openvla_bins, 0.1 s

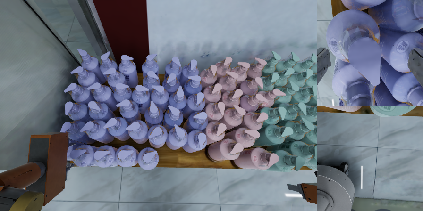R 464 257 468, -6 34 94, 100 0 7, 84. L -285 160 482, -8 10 99, 1 -99 10, 59. Camera 750, 2 -36 -93

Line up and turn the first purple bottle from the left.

128 128 128 128 128 128 255 122 127 126 131 125 143 186
